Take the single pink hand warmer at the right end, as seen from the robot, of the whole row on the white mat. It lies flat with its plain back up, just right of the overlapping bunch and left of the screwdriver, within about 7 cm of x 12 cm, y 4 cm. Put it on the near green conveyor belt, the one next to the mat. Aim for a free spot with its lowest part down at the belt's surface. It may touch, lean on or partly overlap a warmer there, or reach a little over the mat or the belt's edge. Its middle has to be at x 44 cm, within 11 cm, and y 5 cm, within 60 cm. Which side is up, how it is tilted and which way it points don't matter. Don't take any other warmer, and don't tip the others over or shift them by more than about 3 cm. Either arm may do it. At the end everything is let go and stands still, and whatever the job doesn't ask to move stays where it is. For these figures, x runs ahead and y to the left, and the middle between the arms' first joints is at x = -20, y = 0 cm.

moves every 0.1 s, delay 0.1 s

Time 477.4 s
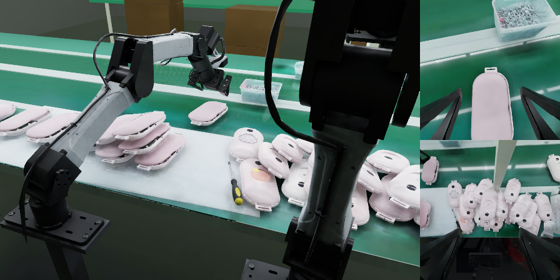C530 R570543387512589545595503468098 L505599507529579555587502451097

L502462502506500496500
L502463501506501496500
L502462501506500496500
L502463501506500496500
L502462501506501496500
L502462501506500496500
L502462501506500496500
L502462501506500496500
L502462501506500496500
L502462501506501496500
L502465501505500496500
L502474501504500497500
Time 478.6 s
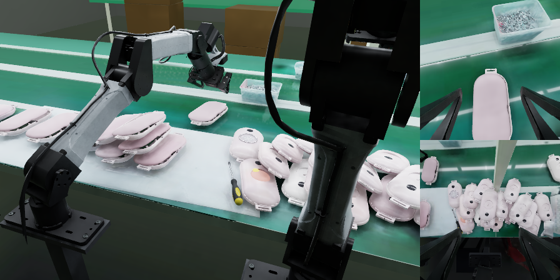C530 R570543387512589545595503468098 L505595507530577556587502451097

L502483501503500498500
L502485501502501498500
L502485501502500498500
L502485501503500498500
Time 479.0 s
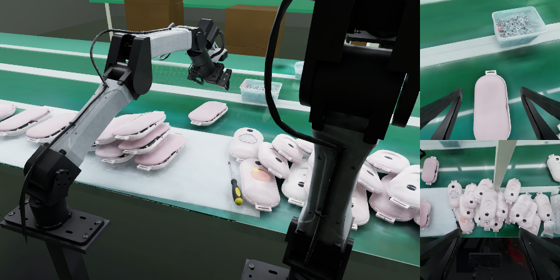C530 R570543387512589545595503468098 L505593507530576557587502451097

L502486501503500498500
L502487501
L501487500
L501486500
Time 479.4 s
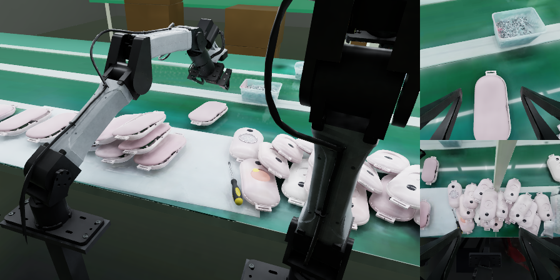C530 R570543387512589545595503468098 L505594507530576557587502451098

L501486500
L501486500
L501485500
L501485500
L501485500
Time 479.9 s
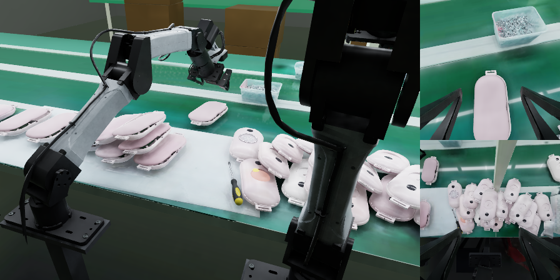C530 R570543387512589545595503468098 L505594507530576557587502451098

L502484501
L502484501
L502484501502501498500
L502484501502500498500
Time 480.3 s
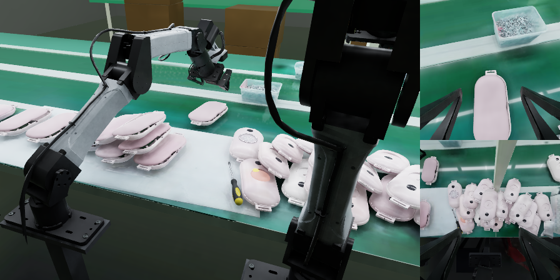C530 R570543387512589545595503468098 L505594507530577557587502451098

L502484502503500498500
L502487502503500498500
L502488501
L502489501
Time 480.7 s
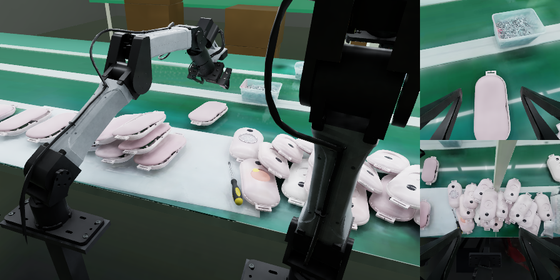C530 R570543387512589545595503468098 L505593507531576558587502451098

L501489500
L501488500
L501488500
L501488500
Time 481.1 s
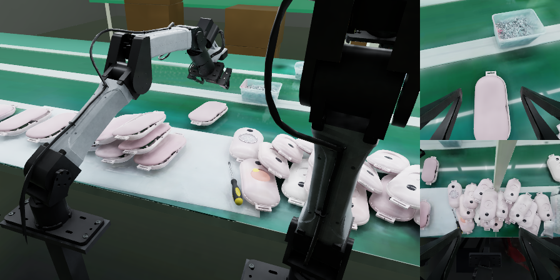C530 R570543387512589545595503468098 L505593507531576558587502451098

done
